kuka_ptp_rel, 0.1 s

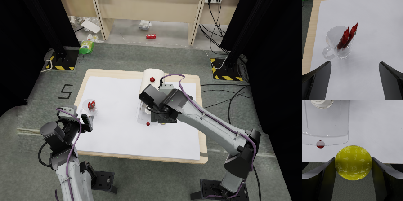R joints 57 107 108 -75 24 52, 246 -9 213, 49 0 -87, 3 -100 2, 52. L joints 35 29 18 -6 37 9, 249 362 175, 97 -6 -23, -6 -100 2, 74. Camera -88 25 880, 54 3 -84, 7 -100 1

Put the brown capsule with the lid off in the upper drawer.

R: PTP_REL {A1 0.06, A2 0.01, A3 -0.03, A4 -0.22, A5 0.13, A6 0.17}
R: GRIP(29.9)
L: PTP_REL {A1 0.20, A2 -0.11, A3 -0.14, A4 0.18, A5 0.23, A6 -0.08}
L: GRIP(74.4)
